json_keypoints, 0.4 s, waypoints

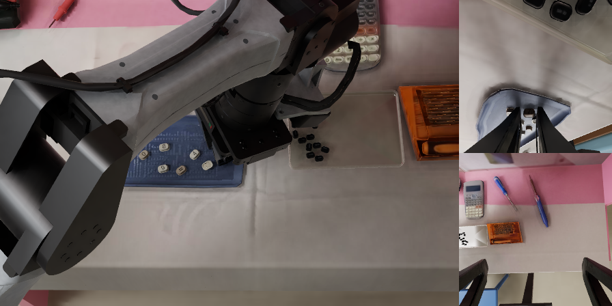R 278 -359 303, 48 1 -87, -1 -100 -2, 98. L 291 32 16, -14 27 -95, -89 -45 1, 18. Camera -6 -1 835, 34 3 -94, 1 -100 -3
{"right": {"points": [219.8, -359.6, 407.5, 278.8, -299.7, 303.5, 277.1, -417.9, 301.6]}, "left": {"points": [308.0, 0.0, 130.3, 273.7, 23.7, 16.1, 308.0, 40.9, 15.8]}}

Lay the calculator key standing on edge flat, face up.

{"right": {"points": [219.7, -359.6, 407.7, 278.8, -299.8, 303.6, 277.0, -417.9, 301.8]}, "left": {"points": [308.5, 0.0, 130.4, 280.3, 26.8, 16.2, 302.4, 37.9, 16.1]}}
